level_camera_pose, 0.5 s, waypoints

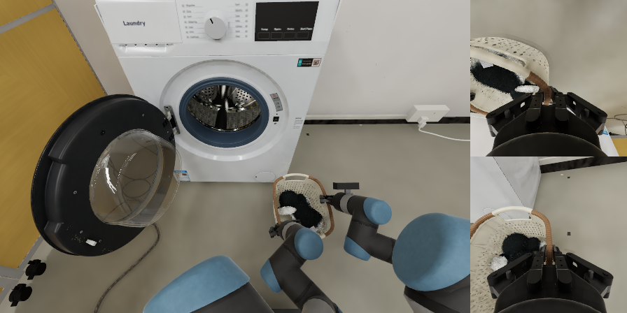R 380 833 407, -16 81 56, 99 13 8, 14. L 164 833 285, -8 87 48, -95 9 -31, 12. Camera 981, -2 79 61, 100 3 0
R595708352484581556599513508014 L541708321492587548405509469012

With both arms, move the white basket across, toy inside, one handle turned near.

R595710352485581556599513508000 L541710321492587548406509468000
